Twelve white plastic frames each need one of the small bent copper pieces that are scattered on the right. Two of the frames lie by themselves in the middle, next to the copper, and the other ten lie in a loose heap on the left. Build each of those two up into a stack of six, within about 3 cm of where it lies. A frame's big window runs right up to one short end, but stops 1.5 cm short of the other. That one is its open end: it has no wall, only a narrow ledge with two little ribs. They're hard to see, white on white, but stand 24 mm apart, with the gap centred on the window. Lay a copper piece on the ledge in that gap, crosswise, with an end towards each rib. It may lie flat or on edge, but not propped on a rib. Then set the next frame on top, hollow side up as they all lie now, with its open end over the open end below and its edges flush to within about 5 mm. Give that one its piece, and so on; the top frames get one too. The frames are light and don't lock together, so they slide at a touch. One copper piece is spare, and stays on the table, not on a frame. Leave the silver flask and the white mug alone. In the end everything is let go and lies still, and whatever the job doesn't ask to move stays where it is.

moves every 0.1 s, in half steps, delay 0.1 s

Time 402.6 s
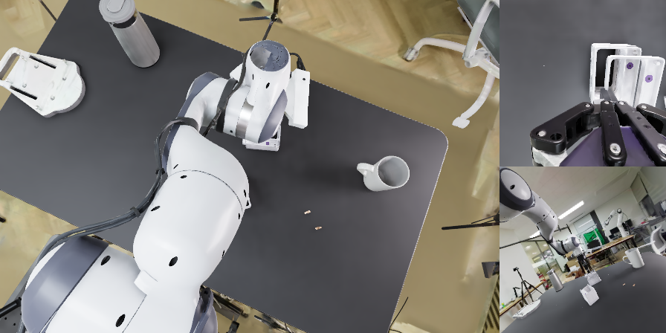C579 R510721324498600498490498401003e467603227

R515512520
R517512520
R514512516
R510510513
R505506509
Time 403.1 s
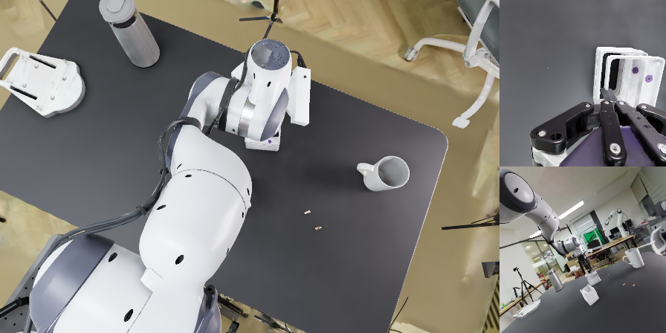C579 R512722326499600499491499400003e468604228

R503500506
R501498504
R498496502
hold
hold
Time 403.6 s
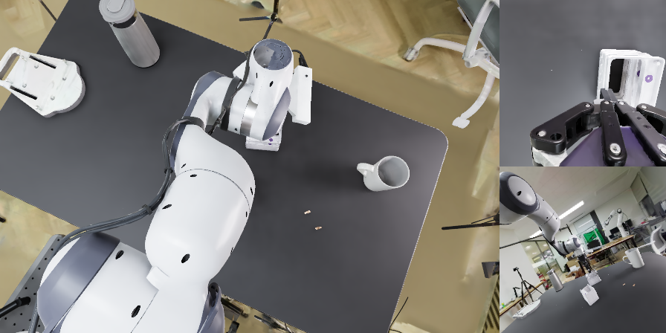C579 R512723327499600500491500400003e468606228

R497498496
R497500496
R497500496
R497500496
R497500496
R497500496
R497498496
R499498496
R499498496
R499496496
R501496496
